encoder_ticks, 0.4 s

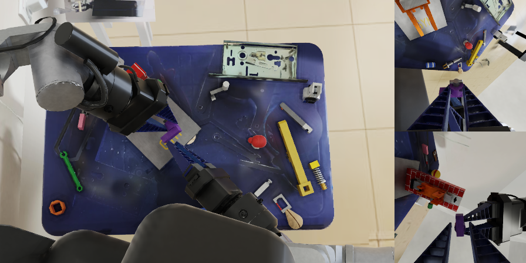R joints -48 -52 97 -131 61 43 -100, 261 79 255, 45 86 -22, -22 35 91, 31. L joints -60 83 -58 -124 104 50 -6, 300 102 261, 5 -54 -84, 71 -57 41, 22. Camera 138 -1 1166, 18 5 -98, 28 -96 0
1498,1457,3156,563,2740,2534,909,31,1369,2989,1386,633,3228,2623,1980,22

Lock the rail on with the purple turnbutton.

1488,1482,3150,584,2718,2537,899,30,1369,2989,1386,633,3228,2623,1980,0
